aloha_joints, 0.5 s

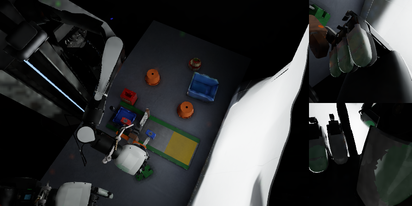R joints -36 -26 46 1 25 -66, 425 -265 174, 10 42 -90, -91 -34 -25, 95, tips 29 132 73, 30 10 82, 22 75 8, 38 73 -4, 53 71 -16. L joints 11 -118 86 77 74 -15, 470 -98 94, 3 -20 -98, 100 -1 3, 38, tips 26 -105 80, 26 -40 82, 19 -74 16, 36 -73 4, 52 -73 -8. Camera 571 -108 850, -18 32 -93, 87 49 0
[0.187, -2.061, 1.495, 1.346, 1.285, -0.262, 0.41, 0.026, -0.105, 0.080, 0.026, -0.040, 0.082, 0.019, -0.074, 0.016, 0.036, -0.073, 0.004, 0.052, -0.073, -0.008, -0.627, -0.456, 0.800, 0.025, 0.438, -1.154, 1.00, 0.029, 0.132, 0.073, 0.030, 0.010, 0.082, 0.022, 0.075, 0.008, 0.038, 0.073, -0.004, 0.053, 0.071, -0.016]

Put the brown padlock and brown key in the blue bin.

[0.114, -2.040, 1.462, 1.303, 1.339, -0.202, 0.00, 0.026, -0.105, 0.080, 0.026, -0.040, 0.082, 0.019, -0.074, 0.016, 0.036, -0.073, 0.004, 0.052, -0.073, -0.008, -0.627, -0.456, 0.800, 0.025, 0.438, -1.154, 1.00, 0.029, 0.132, 0.073, 0.030, 0.010, 0.082, 0.022, 0.075, 0.008, 0.038, 0.073, -0.004, 0.053, 0.071, -0.016]
